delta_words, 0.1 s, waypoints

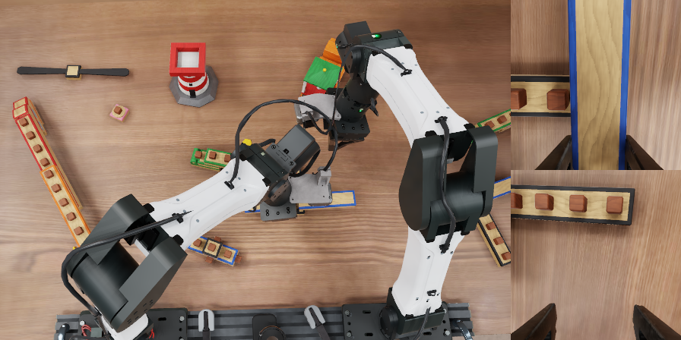R 160 802 339, -21 96 -18, -11 16 98, 48. L 67 834 210, 27 96 2, 7 1 -100, 31. Camera 885, 1 95 31, 100 -1 0

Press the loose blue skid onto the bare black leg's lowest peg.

R down 1 tipaway 0 open 1 L left 3 down 6 near 2 tipnear 1 close 31
